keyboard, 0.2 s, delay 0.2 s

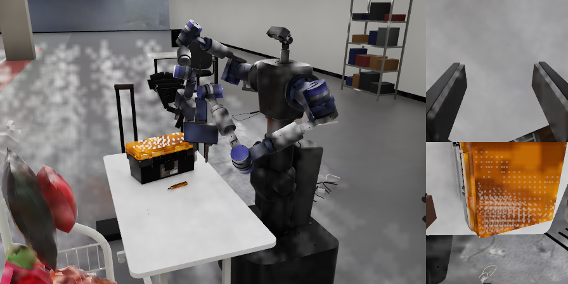R -171 594 1916, -25 90 35, -53 -43 74, 89. L -56 665 1593, -1 100 -9, 97 -1 -25, 45. Camera 901, 0 34 94, 100 0 0

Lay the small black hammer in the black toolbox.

esc
